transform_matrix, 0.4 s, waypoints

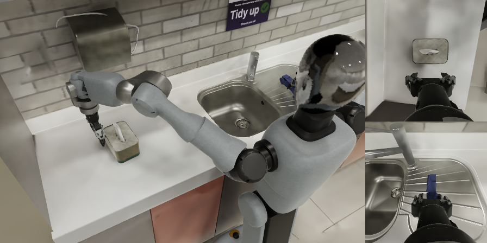R 507 -555 23, 47 0 -88, 1 -100 0, 55. L 526 566 120, 0 0 -100, -99 -11 0, 99. Camera -363 627 1056, 62 -33 -71, -46 -89 1
right matrix: 0.884 0.009 0.468 0.507 0.008 -1.000 0.004 -0.555 0.468 0.000 -0.884 0.023; gripper: 0.055
left matrix: 0.107 -0.994 -0.003 0.526 -0.994 -0.107 0.000 0.566 0.000 0.003 -1.000 0.120; gripper: 0.099

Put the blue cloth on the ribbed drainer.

right matrix: 0.883 0.010 0.469 0.511 0.008 -1.000 0.008 -0.558 0.469 -0.003 -0.883 0.009; gripper: 0.017
left matrix: 0.106 -0.994 -0.003 0.526 -0.994 -0.106 0.000 0.566 0.000 0.003 -1.000 0.120
